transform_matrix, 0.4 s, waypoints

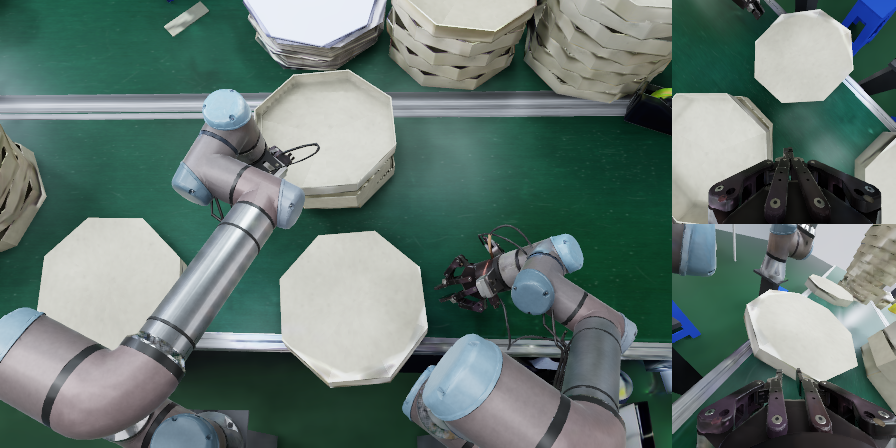R 342 -222 75, -7 69 -72, 84 43 33, 24. L 542 179 233, 3 -9 -100, -75 66 -8, 0. Camera 2 -7 1334, 38 3 -93, 2 -100 -2
right matrix: -0.538 0.840 -0.069 0.342 0.586 0.432 0.686 -0.222 0.606 0.329 -0.725 0.075; gripper: 0.024
left matrix: -0.662 -0.748 0.032 0.542 -0.748 0.658 -0.091 0.179 0.047 -0.085 -0.995 0.233; gripper: 0.000

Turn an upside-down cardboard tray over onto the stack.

right matrix: -0.538 0.840 -0.071 0.342 0.585 0.433 0.686 -0.222 0.606 0.327 -0.725 0.075
left matrix: -0.793 -0.609 0.028 0.464 -0.572 0.727 -0.381 0.183 0.212 -0.318 -0.924 0.127
